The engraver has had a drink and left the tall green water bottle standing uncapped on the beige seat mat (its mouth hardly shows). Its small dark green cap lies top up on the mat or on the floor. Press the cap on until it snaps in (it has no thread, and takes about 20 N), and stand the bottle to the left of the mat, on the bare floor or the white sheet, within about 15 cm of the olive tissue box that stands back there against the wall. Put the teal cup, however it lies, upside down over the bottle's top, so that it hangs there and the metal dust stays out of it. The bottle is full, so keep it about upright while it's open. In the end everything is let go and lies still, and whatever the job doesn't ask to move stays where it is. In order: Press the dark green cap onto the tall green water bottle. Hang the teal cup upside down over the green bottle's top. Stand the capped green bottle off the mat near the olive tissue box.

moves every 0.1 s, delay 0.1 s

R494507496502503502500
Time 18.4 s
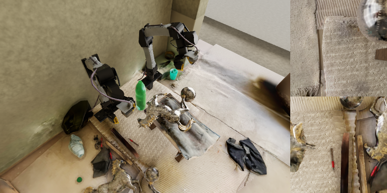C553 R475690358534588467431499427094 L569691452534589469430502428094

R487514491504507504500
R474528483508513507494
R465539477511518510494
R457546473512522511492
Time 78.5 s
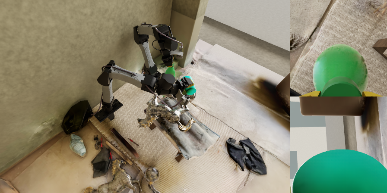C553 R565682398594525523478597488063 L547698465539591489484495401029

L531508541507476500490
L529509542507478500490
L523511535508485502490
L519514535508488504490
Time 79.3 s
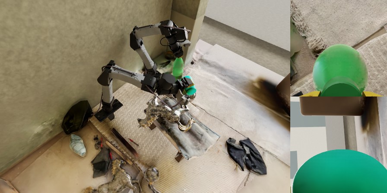C553 R565682398594525523478597488063 L563696489545589509531494405029

L511527537505496509490
L510527537504499509490
L511527538503501509490
L508525527502503509490
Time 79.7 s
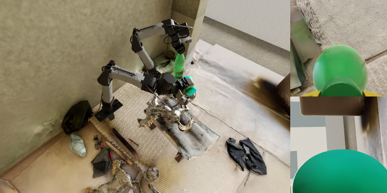C553 R565682398594525523478597488063 L567699502544589516541496409029

L506527524502505509490
L505529523500506508490
L504529519499505508490
L503531514499506508490
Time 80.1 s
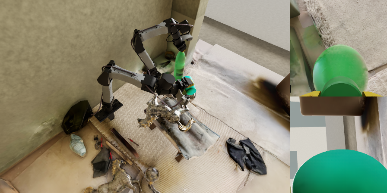C553 R565682398594525523478597488063 L570701511543589518542499409029

L501531511499505508490
L500532509498505507490
L500530507498504507490
L500528505498504507490
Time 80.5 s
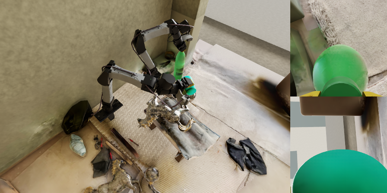C553 R565682398594525523478597488063 L572705516542589518540500408029

L499527503498503506490
L498528501497503506490
L497528501497502506490
L497527500497502506490
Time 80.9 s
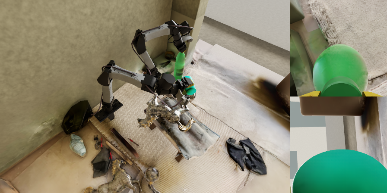C553 R565682398594525523478597488063 L572708517542589518539500408029

L496525500498502506490
L496521500498502506490
L496519499498502505490
L496518499498502505490
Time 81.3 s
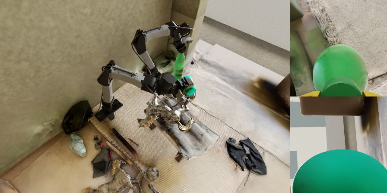C553 R565682398594525523478597488063 L573710518541589518539500408029

L496518500498502505490
L496518499498502505490
L496518499498502505490
L496518499498502505490
L496518499498502505490
L496518499498501505490
L496518499498501505490
L495517499498501505490
L496517499498501505490
L496517499498501505490
L495521499497502506490
L495525499497502506490
L494528499497502507490
L494529498497502507490
L494525498497502506490
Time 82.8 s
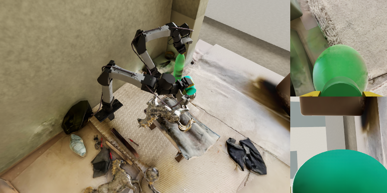C553 R565682398594525523478597488063 L573713518540590517538500408029

L494524499497502506490
L494524499497502506490
L494524498498502506490
L493525498498502506490
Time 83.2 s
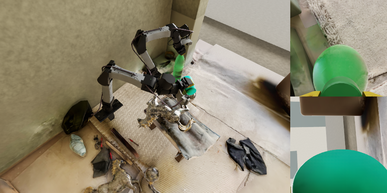C553 R565682398594525523478597488063 L573715518539590517538500408029

L492526498497502506490
L492523498497502506490
L493520498498502505490
L494518498498502505490
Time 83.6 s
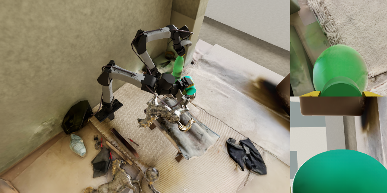C553 R565682398594525523478597488063 L572717518538591516538500407029

L493517497498502505490
L493517497498502505490
L493517497498502505490
L493517497498502505490
L493517497498502505490
L493517497498502505490
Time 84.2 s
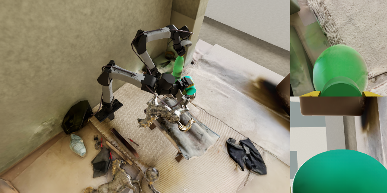C553 R565682398594525523478597488063 L572718518538591516538500407029

L494513498498502504490
L494512498498501504490
L494512498498500504490
L495512498498500504490
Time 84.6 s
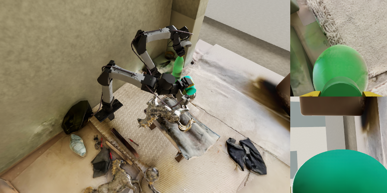C553 R565682398594525523478597488063 L572719518538591516536501407029

L495512498498500504490
L495512498498500505490
L495512498498500505490
L495512498498500505490
L495511498498500505490
L495511498498500505490
L495511498498500505490
L495511498498500505490
L495511498498500505540
L495511498498500504540
L495511498498500504533
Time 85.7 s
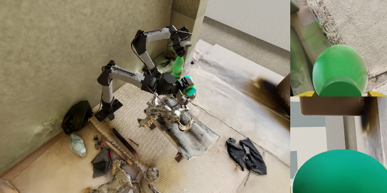C553 R565682398594525523478597488063 L572719518539591516536501407051

L496510498498500504500
L496509499498500504500
L496508499498500504500
L497508499498500503500
L497508499498500503500
R501500507497497499490 L498499499498500503500
R502501514494494499490 L499489500499499502500
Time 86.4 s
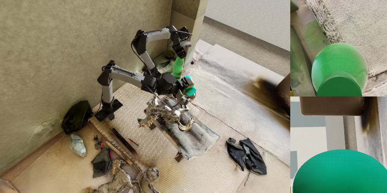C553 R565682398594525523478597487063 L571719517538591515536501407069

R505502527488487498490 L503474502
R507503536483483497490 L509461505501499498500
R508503545478478494490 L513455509502498493500
R507502550475475491490 L515454511504497490500
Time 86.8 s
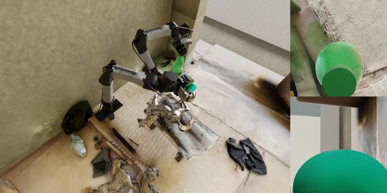C553 R567683406591527530480595475063 L572711518539591515536500407069

R506501551474473488490 L521452517505496488500
R506501550473472487490 L526452521505495487500
R505502549473473485490 L529454525506494486500
R505502548473473483490 L532455527506495485500
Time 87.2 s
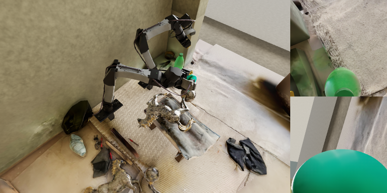C553 R570685424582530548501585447063 L580692523554581523539500408069

R504503547474474481490 L533454528506495485500
R504503546474474480490 L533455529506495485500
R503504545475475479490 L533456528506495485500
R503504544476475478490 L532458527506496486500
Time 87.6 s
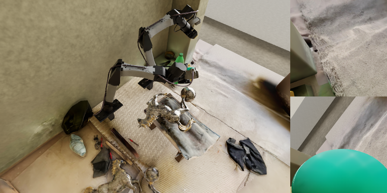C553 R572686438574530559526569432063 L590678531566569531543501410069

R502504543477475476490 L526466523505496489500
R502505543477476476490 L521475519503497492500
R502506543478476475490 L513487512501497496500
R502506543479477474490 L508494509500498498500
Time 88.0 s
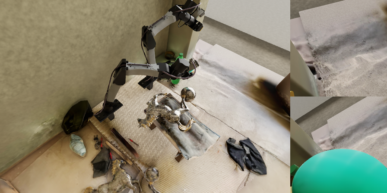C553 R574688452566530569555544429063 L598667537573558537545501411069

R501505539481478474490 L505499506
R500505535483480476490 L504499506
R500504527486484480490 L504499506
R499503520490487484490 L504499505
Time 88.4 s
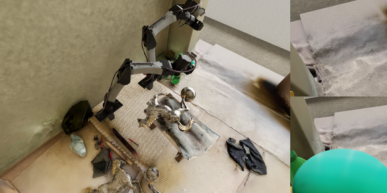C553 R575690465557530577577512438063 L598666538573557537545501411069

R499501512494491490490 L505499505
R499500506497494494490 L505499505
R499500504499496497490 L505499505
R498500503500497499490 L505499505
